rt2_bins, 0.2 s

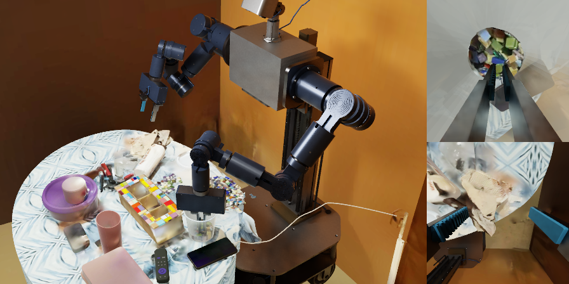R 307 -433 130, 28 -1 -96, -1 -100 1, 91. L 447 219 52, -1 0 -100, -74 67 1, 10. Camera 1127 1303 1279, -46 -69 -56, -83 56 0

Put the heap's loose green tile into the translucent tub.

0 128 128 128 128 128 128 1 128 128 123 128 127 128 251
